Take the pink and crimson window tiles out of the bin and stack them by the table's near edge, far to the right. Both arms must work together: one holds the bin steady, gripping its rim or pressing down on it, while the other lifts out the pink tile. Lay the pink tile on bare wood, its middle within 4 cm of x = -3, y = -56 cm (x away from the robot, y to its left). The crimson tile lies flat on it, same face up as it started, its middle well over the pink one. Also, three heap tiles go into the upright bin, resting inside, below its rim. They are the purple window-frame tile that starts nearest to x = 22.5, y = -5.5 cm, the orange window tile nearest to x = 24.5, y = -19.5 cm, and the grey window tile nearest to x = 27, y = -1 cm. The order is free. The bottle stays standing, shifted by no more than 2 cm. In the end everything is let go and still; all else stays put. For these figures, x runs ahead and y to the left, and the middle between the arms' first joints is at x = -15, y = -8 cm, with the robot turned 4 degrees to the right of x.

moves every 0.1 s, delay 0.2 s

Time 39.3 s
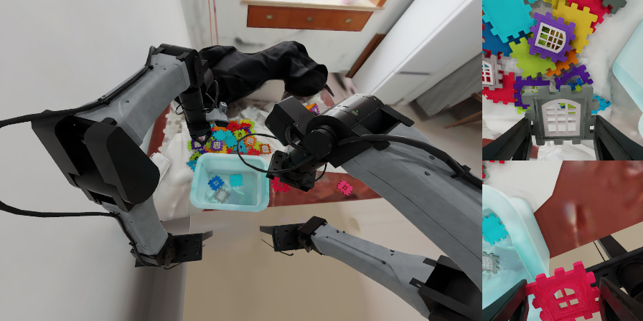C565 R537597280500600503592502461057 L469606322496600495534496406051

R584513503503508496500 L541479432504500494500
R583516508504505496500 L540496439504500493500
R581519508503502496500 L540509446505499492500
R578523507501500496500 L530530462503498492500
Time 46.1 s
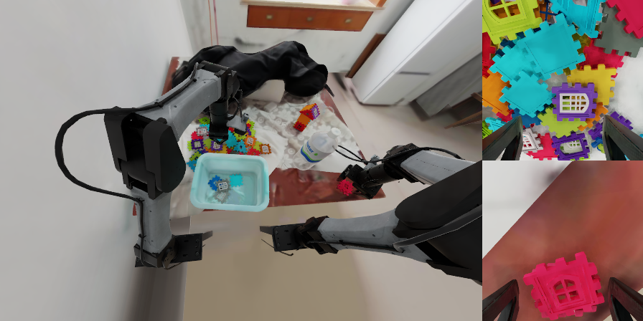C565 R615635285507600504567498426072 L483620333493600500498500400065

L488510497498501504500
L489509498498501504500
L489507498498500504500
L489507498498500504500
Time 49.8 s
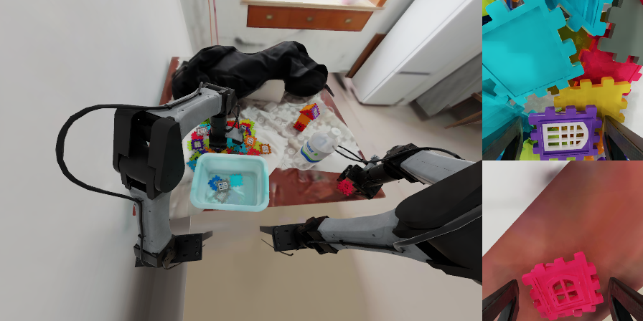C565 R615636285507600503567498426072 L481632330490600498498498400065

L486502496499500504500
L486502497499499503500
L487502497499500503500
L487502497499500503500
L487503497499500503500
L487502497499500503500
L486502497499500504500
L487502497499500503500
L487502497499500503500
L487502497499500503500
L487502497499500503500
L487502497499500503500
L487502497499500503500
L488502497499499503500
L490502498500499503500
L493502499
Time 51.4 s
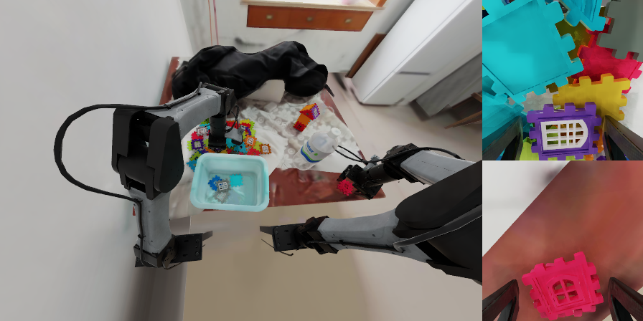C565 R615636285507600503567498426072 L480632330490599498498497400065

L494502499
L495502499
L495502499
L495502499500500502495
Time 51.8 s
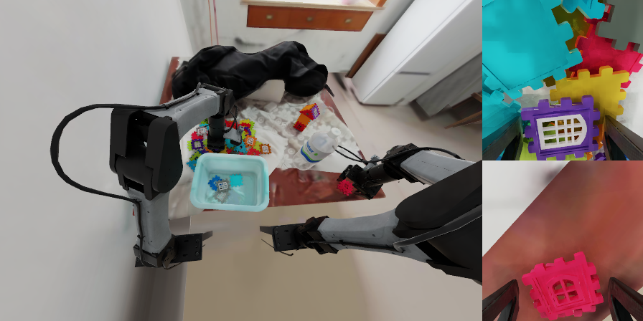C565 R615636285507600503567498426072 L479632329489599497499497400065

L495502499499500502495
L496501499499500501493
L498501500500500501493
L499501501500500501493
L499501500500500501493
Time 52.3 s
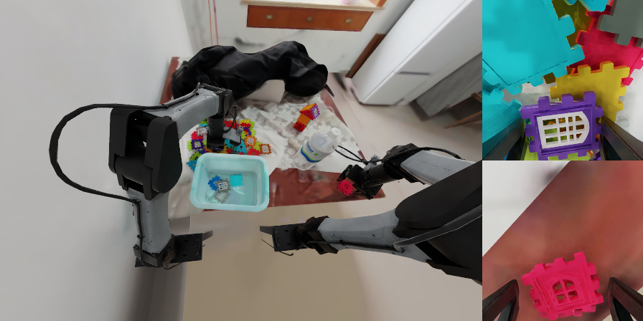C565 R615636285507600503567498426072 L478633329488599497499497400057

L500501501500500501493
L500501501500500501493
L500501501500500501495
L500501501500500501506
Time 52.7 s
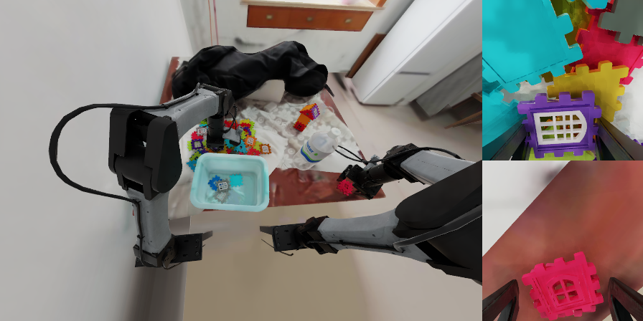C565 R615636285507600503567498426072 L477633329488599497499497400052

hold
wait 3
R498490498499500502500 L499493499
R495481496498499504500 L498486497498500501500
R494462498499496502500 L500472497
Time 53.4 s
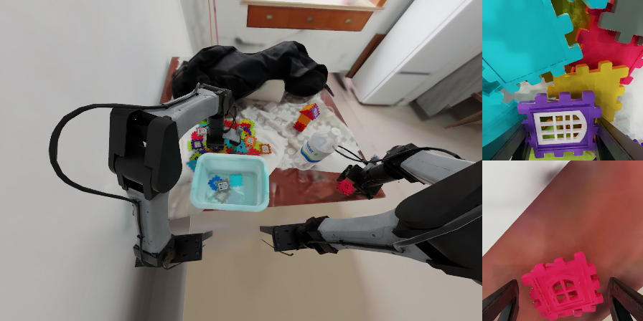C565 R615636285507600503567498426072 L477633329488599497499497400052

R498444506503493498500 L505460502500500498500
R484431507506483495500 L510444499503499495500
R468427505507474493500 L513432494505499492500
R453428502508467493500 L518427483509499489500
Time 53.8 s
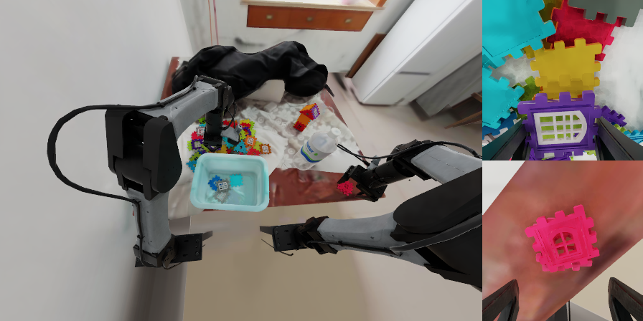C565 R609627280498600496569498427072 L475625326484598491499491400052

R449430501508465493500 L525421477514498485500
R447433504509463492495 L532431459512497484500
R446436507511463491495 L537448441507498485500
R440447518513459491495 L538472429501498487500
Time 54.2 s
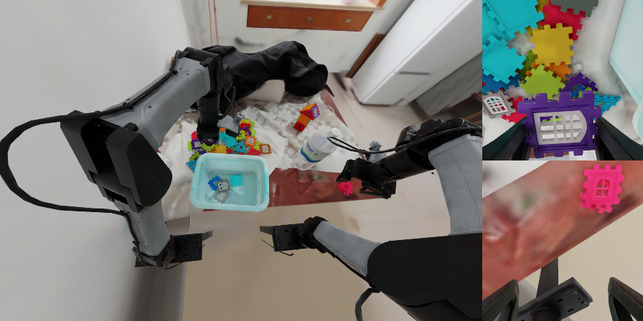C565 R591605278501600498588498452071 L476605322488599498500498400052

R435457527515457491500 L538485426499498488500
R430474537510454494500 L536505433499497488500
R428486541505454496500 L535519442500498488500
R430497548503455496500 L525540457498498491500
